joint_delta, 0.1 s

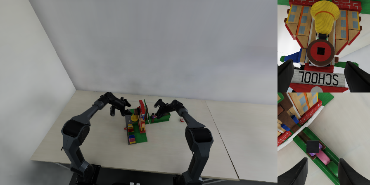R joints 9 112 -81 32 47 -70, 432 -140 139, 27 41 -87, 86 -51 3, 41. L joints -13 105 -83 -44 58 -107, 380 83 218, 14 -69 -71, 96 26 -6, 71. Camera -93 -7 906, 69 4 -72, 10 -99 3

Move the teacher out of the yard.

R511509500518507485499 L500500500500500500501
